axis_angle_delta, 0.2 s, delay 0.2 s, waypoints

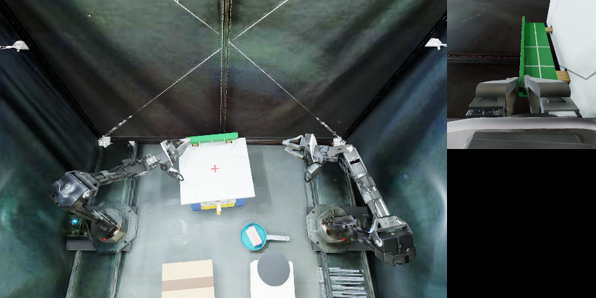R 253 -243 309, 29 86 -42, -14 -40 -91, 39. L 314 145 227, 52 -85 1, -1 -2 -100, 5. Camera -223 18 1238, 45 -2 -90, 0 -100 2

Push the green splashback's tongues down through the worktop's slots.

right position: 0.0 0.0 0.1; rotation: 0.64 0.44 0.63 0.7; gripper: 4.0
left position: 0.0 -0.1 -0.9; rotation: -0.24 -0.60 -0.76 0.5; gripper: 0.0
